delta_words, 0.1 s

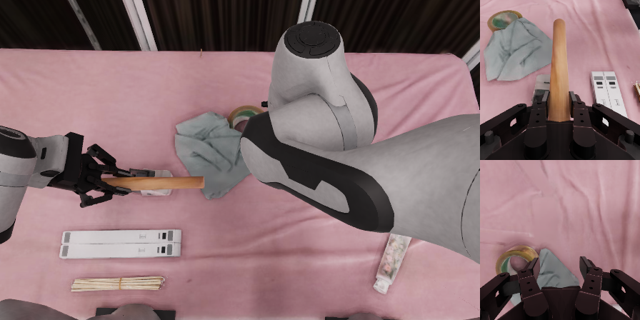R 95 691 299, 1 100 -1, 1 -1 -100, 56. L -250 755 237, 67 74 2, 2 1 -100, 26. Camera 871, 1 93 36, 100 -1 0

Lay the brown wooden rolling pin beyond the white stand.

R right 4 near 1 tipaway 0 close 1 L left 51 down 10 near 21 tipaway 0 close 26
